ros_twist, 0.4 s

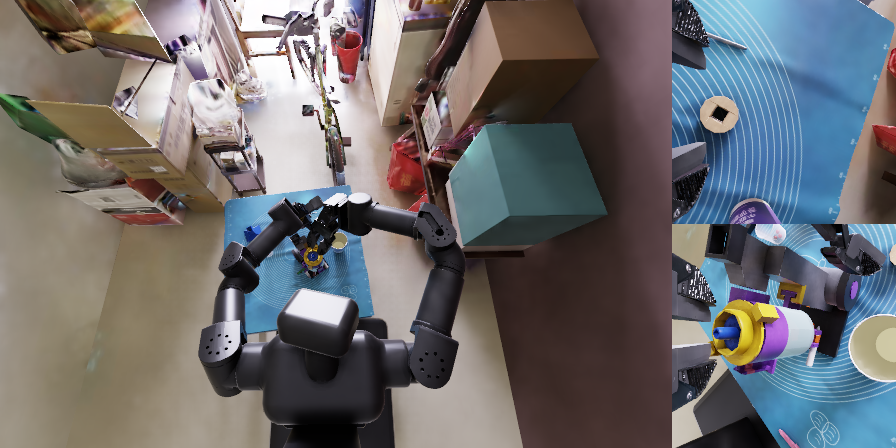R 371 47 283, -35 32 -88, -65 -76 -2, 20. L 556 71 76, 17 -32 -93, -89 -46 -1, 64. Camera 74 -34 1341, 35 0 -94, -2 -100 -1

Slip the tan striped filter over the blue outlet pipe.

right_twist: {linear: {x: 0.000, y: 0.000, z: 0.000}, angular: {x: 0.00, y: 0.00, z: 0.00}}
right_gripper: {position: 0.020}
left_twist: {linear: {x: -0.017, y: -0.007, z: -0.010}, angular: {x: 0.00, y: 0.00, z: 0.00}}
left_gripper: {position: 0.065}
